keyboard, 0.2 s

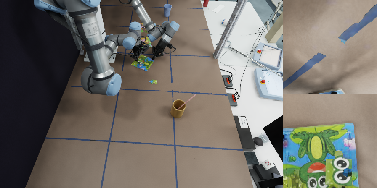R -41 959 1012, 0 100 0, -56 0 -83, 12. L 99 986 1054, -51 76 -40, 61 0 -79, 0. Camera 1004, 0 82 57, 100 0 0

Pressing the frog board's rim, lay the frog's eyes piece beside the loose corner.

R> d5 f1 s5 e2 x12
